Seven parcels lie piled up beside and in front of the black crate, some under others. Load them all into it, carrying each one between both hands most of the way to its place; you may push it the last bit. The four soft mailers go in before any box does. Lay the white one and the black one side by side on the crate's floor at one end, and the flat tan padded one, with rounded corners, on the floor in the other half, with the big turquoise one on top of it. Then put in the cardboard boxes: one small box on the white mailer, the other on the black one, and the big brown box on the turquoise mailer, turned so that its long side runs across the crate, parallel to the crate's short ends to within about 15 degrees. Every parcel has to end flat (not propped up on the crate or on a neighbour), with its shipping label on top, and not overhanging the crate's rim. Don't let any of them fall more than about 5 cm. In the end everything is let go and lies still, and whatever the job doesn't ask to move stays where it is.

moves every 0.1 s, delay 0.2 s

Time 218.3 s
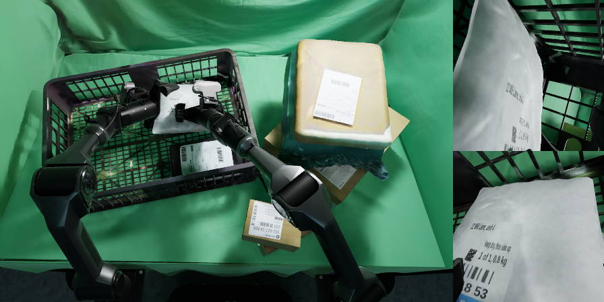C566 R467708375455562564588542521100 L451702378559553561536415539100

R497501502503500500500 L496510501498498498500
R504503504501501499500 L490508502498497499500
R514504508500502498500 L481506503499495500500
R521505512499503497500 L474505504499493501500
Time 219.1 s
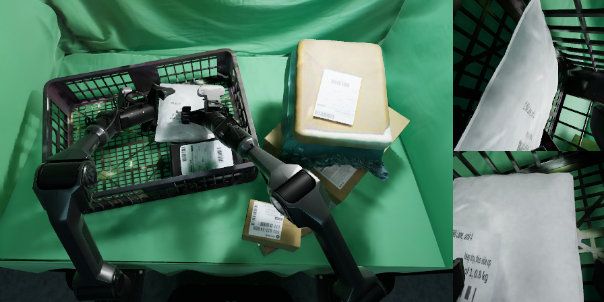C566 R472715378459563566590539519100 L446709380555556562536417542100

R504454502506500504500 L497502499
R501438501508500505500 L499502500499499499500
R500431501510500506500 L508501502500501499500
R501431501510500506500 L517501503501503499500
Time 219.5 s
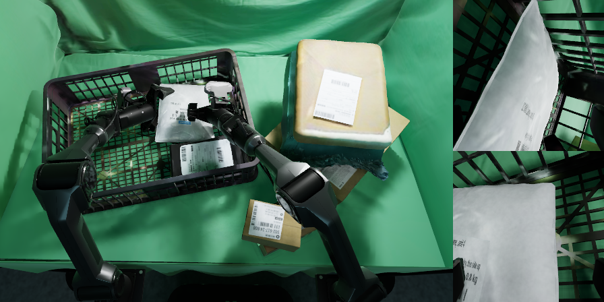C566 R476710378459562567590540519100 L446709380555556562536417542100

R501443500508500505500 L524501504501505499500
R501453500507500504500 L529501504501506498500
R501466500505500503500 L525501503500505498500
R501474500504500502500 L519502501500504498500
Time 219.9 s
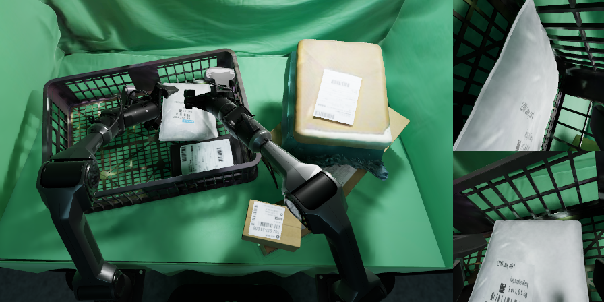C566 R476692379455553572587543523100 L450709382556555562538417540100

R501480500503500502500 L501496497500500498500
R501483500503500501500 L486490494500497498500
R501484500 L482475493503496498500
R501485500 L481459495506496498500
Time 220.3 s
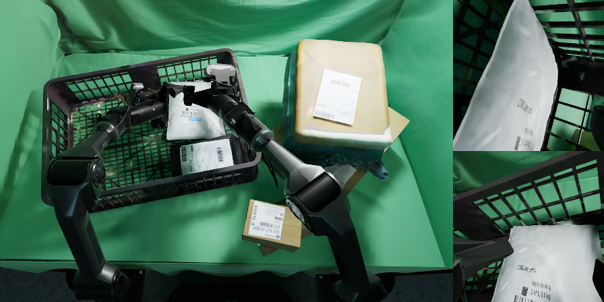C566 R476688379454551573587544523100 L454708382558555560539416538100

R501486500 L487463498506497498500
R501486500 L493476498504498498500
R501486500 L498491497
R501486500 L499497497
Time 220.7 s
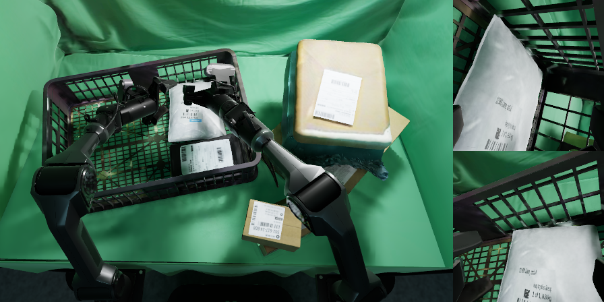C566 R476687379454551573587544523100 L449699382556551565538414534100

R501486500 L499497498
R501486500 L499497498
R501486501 L499497498
R501486500 L498496498
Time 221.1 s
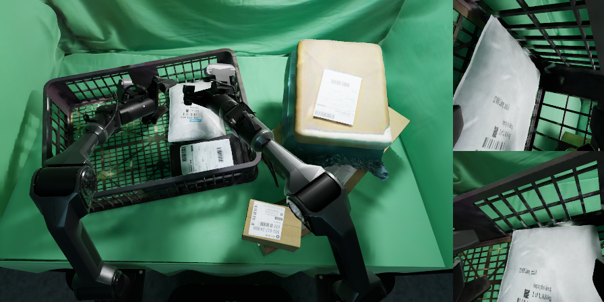C566 R476687379454551573587544523100 L449699381556551565538414534100

R501486500 L498496498
R501486500 L499496499
R501486500 L499496499
R501486500 L498496499
R501486500 L498496499
R501488500 L499496499
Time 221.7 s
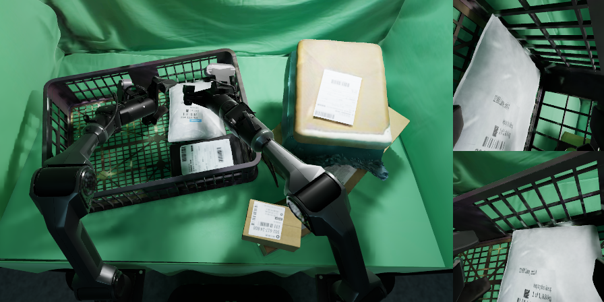C566 R476687379454551573587544524100 L449699381556551565538414535100

R500493501 L499496499
R500496501 L499496499
R500497500 L499496499
R500496501 L499496499
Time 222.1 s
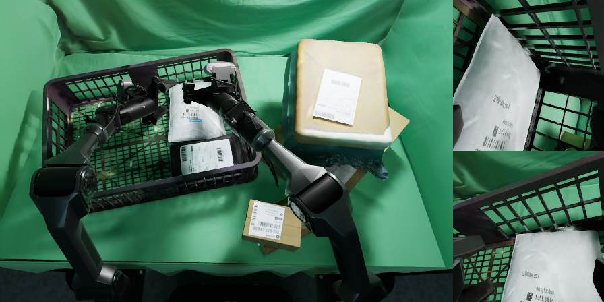C566 R476685379454550574586544524100 L449699381556551565538414535100

R500497501 L499497499
R500497500 L499498499
R500497501
R500497501
R500497501
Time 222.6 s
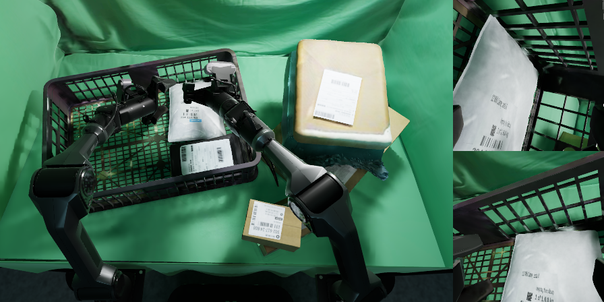C566 R476685379454550574587544524100 L449698381556551566537414535100

R500497500
R500497501 L501499499
R500497500
R500497500
R500497501
R500497501
R506488500500501501500 L506496500500502500500
